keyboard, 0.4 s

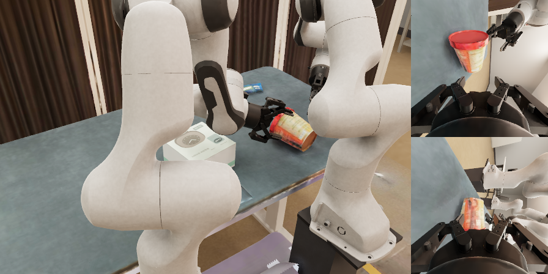R 363 650 1121, -37 40 -84, -11 -92 -39, 75. L 244 642 986, 90 39 17, 37 -91 17, 75. Camera 764, 0 57 82, 100 0 0

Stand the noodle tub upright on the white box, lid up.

R> f12 k1 e1 L> f12 q1
